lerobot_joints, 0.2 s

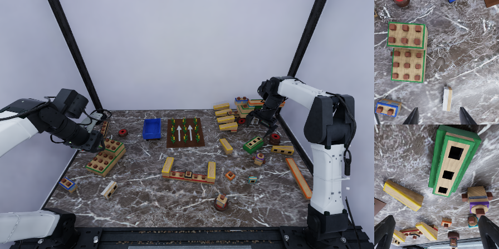R joints 9 125 114 -80 -11 50, 412 -314 113, -4 20 -98, -69 -71 -12, 85. L joints -18 65 67 -69 -1 0, 236 331 207, 39 -11 -91, -27 -96 0, 43. Camera -179 3 660, 76 1 -65, 0 -100 -1
{"right_j1.pos": 9.3, "right_j2.pos": 124.5, "right_j3.pos": 113.9, "right_j4.pos": -80.2, "right_j5.pos": -11.3, "right_j6.pos": 50.1, "right_grip.pos": 90, "left_j1.pos": -17.8, "left_j2.pos": 64.5, "left_j3.pos": 66.9, "left_j4.pos": -68.8, "left_j5.pos": -0.6, "left_j6.pos": -0.1, "left_grip.pos": 46}

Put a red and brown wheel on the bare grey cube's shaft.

{"right_j1.pos": 1.4, "right_j2.pos": 129.9, "right_j3.pos": 121.9, "right_j4.pos": -82.8, "right_j5.pos": -2.7, "right_j6.pos": 42.7, "right_grip.pos": 90, "left_j1.pos": -17.8, "left_j2.pos": 64.5, "left_j3.pos": 66.9, "left_j4.pos": -68.8, "left_j5.pos": -0.6, "left_j6.pos": -0.1, "left_grip.pos": 46}
